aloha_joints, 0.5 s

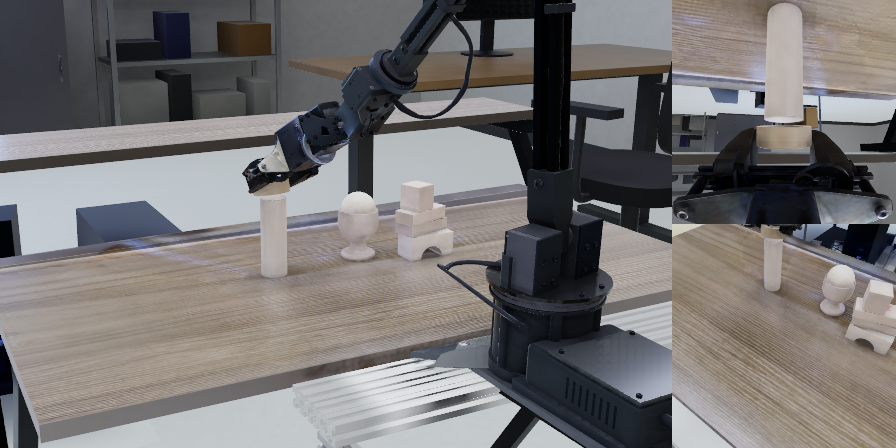R joints 13 4 44 -2 -17 1, 363 88 113, 85 19 -49, -22 98 -1, 41. Camera -542 491 345, 85 -45 -28, -47 -88 0
[0.227, 0.077, 0.759, -0.027, -0.291, 0.023, 0.79]

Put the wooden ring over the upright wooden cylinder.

[0.224, 0.117, 0.795, -0.026, -0.394, 0.028, 0.58]
